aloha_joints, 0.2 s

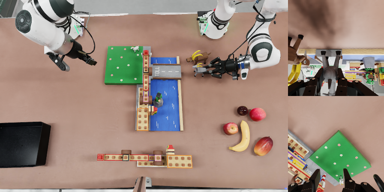R joints 13 -12 12 -130 25 116 57, 397 -243 293, -16 30 -94, -69 -72 -11, 48. L joints -12 10 23 -149 -68 109 -21, 361 392 104, -6 -87 -49, 100 -6 -1, 30. Camera 855 34 1047, -33 -1 -94, 0 100 -2
[-0.212, 0.182, 0.399, -2.599, -1.182, 1.895, -0.368, 0.34, 0.229, -0.206, 0.207, -2.262, 0.445, 2.026, 0.986, 0.54]

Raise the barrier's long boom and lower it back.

[-0.271, 0.092, 0.345, -2.645, -1.216, 1.952, -0.420, 0.00, 0.269, -0.194, 0.268, -2.265, 0.407, 2.081, 0.999, 0.54]
